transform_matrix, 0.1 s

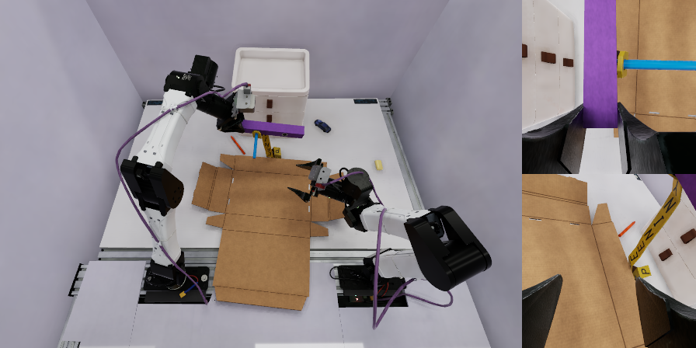R 283 -73 149, 42 91 -4, 85 -37 38, 75. L 414 90 251, 10 -76 -64, -97 7 -23, 30. Camera -117 27 853, 51 1 -86, 0 -100 -2
right matrix: -0.325 0.848 0.418 0.283 0.193 -0.374 0.907 -0.073 0.926 0.375 -0.042 0.149; gripper: 0.075
left matrix: -0.217 -0.971 0.096 0.414 -0.647 0.070 -0.759 0.090 0.731 -0.227 -0.644 0.251; gripper: 0.030

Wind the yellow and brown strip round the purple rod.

right matrix: -0.738 0.634 0.230 0.284 0.124 -0.209 0.970 -0.072 0.663 0.745 0.076 0.187; gripper: 0.076
left matrix: -0.255 -0.957 0.141 0.420 -0.598 0.042 -0.800 0.088 0.759 -0.288 -0.583 0.287; gripper: 0.000
